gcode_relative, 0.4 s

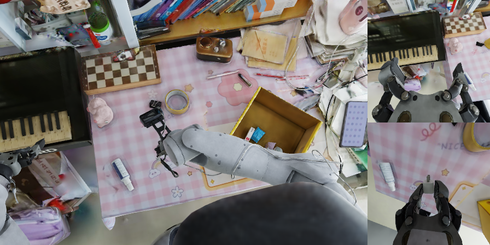R 406 70 78, 26 24 -93, 36 -92 -14, 27. L 458 458 239, 80 -10 -59, -14 -99 -2, 121. Camera 191 51 1032, 28 -6 -96, -20 -98 0

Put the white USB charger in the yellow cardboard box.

T1 G91 G1 X4.9 Y-40.3 Z54.8 A-0.6 B-1.4 C1.1 S0.0
